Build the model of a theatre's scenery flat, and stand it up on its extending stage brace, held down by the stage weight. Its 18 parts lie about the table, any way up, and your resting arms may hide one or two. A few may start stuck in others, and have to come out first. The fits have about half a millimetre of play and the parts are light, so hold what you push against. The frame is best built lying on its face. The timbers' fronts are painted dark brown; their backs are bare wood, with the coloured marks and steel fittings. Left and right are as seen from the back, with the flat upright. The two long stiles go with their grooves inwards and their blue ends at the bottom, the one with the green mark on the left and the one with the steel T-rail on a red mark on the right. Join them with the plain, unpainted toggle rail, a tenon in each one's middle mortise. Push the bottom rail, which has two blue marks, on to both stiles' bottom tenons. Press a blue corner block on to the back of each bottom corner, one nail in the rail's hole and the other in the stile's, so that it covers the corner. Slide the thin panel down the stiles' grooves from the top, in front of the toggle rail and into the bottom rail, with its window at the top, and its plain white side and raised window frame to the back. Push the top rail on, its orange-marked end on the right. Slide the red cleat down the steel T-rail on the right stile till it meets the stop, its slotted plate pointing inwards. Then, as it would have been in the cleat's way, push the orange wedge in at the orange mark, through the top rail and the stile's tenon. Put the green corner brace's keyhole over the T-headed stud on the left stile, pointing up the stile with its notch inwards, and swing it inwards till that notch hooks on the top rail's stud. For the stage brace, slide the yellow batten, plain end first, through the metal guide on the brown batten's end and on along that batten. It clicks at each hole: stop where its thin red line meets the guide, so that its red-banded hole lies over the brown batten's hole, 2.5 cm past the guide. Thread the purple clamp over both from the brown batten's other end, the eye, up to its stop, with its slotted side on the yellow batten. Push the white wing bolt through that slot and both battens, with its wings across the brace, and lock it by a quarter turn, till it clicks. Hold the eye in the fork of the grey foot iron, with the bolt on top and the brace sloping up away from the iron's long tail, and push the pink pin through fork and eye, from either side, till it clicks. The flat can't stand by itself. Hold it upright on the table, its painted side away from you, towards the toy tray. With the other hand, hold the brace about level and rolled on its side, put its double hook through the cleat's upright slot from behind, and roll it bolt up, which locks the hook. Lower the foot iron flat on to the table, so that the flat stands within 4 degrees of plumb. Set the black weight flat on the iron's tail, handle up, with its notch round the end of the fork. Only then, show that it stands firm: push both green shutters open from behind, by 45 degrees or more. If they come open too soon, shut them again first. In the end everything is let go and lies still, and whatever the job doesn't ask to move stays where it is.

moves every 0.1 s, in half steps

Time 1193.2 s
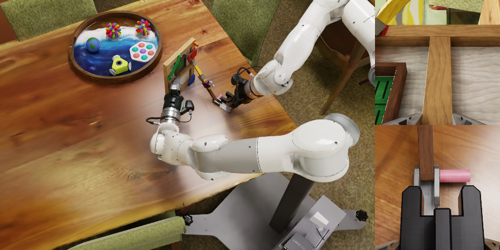C560 R541790449462587532563499578046e618686476 L488775467515496599497600504018e517720353

R493496491
R495494493
R493494493
R493494491
R493494491
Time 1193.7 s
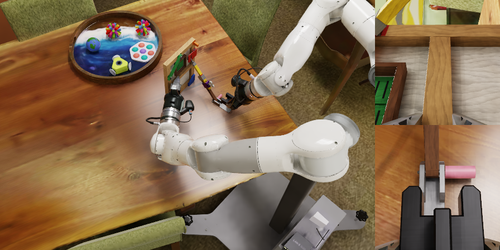C560 R541790448462587532563499578046e617687476 L488775467515496599497600504018e517720353

R495494493
R495496491
R495496491
R493494493
R492494497
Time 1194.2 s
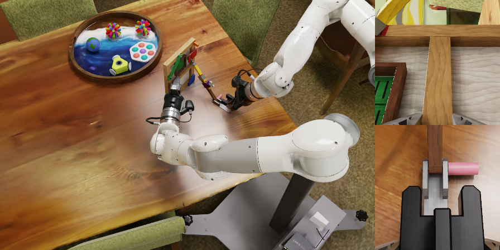C560 R541790447462587532563499578046e616687475 L488775467515496599497600504018e517720353

R492494497
R494494497
R494494497
R496496500
R496498500
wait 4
R496502503
R491506507
